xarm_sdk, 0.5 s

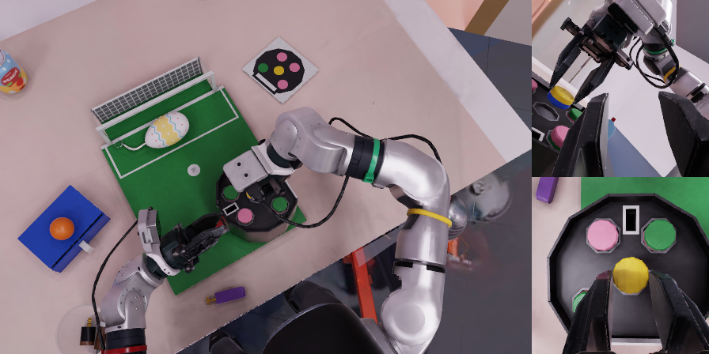R 308 -74 133, -2 47 -88, 100 2 -2, 26. L 279 14 172, -1 -94 34, -69 25 67, 35. Camera 93 36 915, 27 -17 -95, -52 -85 0
right.set_servo_cartesian([308.0, -74.0, 132.9, -179.0, -27.8, 90.6])
right.set_gripper_position(262)
left.set_servo_cartesian([278.9, 13.9, 172.4, 63.3, -40.9, 17.7])
left.set_gripper_position(360)

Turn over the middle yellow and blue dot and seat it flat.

right.set_servo_cartesian([312.0, -75.7, 134.8, -179.6, -27.6, 90.2])
right.set_gripper_position(0)
left.set_servo_cartesian([278.8, 13.7, 172.4, 63.2, -40.9, 17.7])
left.set_gripper_position(375)
